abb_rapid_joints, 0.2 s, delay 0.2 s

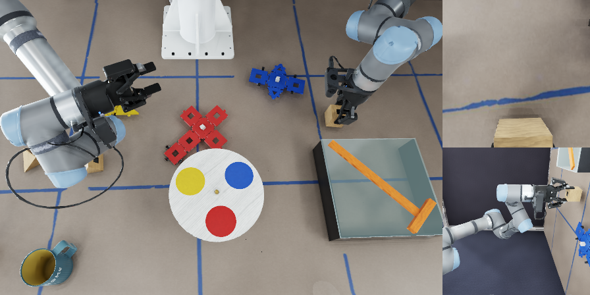R joints 44 -40 42 70 138 134, 415 -96 273, -41 91 0, 0 0 -100, 72. L joints -41 -91 -105 -113 -118 40, 397 441 52, 0 -1 -100, -99 16 0, 53. Camera 846 8 819, -41 7 -91, 5 100 5
T_ROB_R: MoveAbsJ [44.1,-39.7,41.5,69.7,138.3,134.4], vmax, fine, tool0;
T_ROB_R: g_MoveTo 72.3;
T_ROB_L: MoveAbsJ [-41.1,-91.0,-104.9,-113.2,-118.4,39.9], vmax, fine, tool0;
T_ROB_L: g_MoveTo 53.0;

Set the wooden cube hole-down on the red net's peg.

T_ROB_L: MoveAbsJ [-43.7,-92.7,-105.4,-133.8,-129.7,26.5], vmax, fine, tool0;
T_ROB_L: g_MoveTo 12.7;
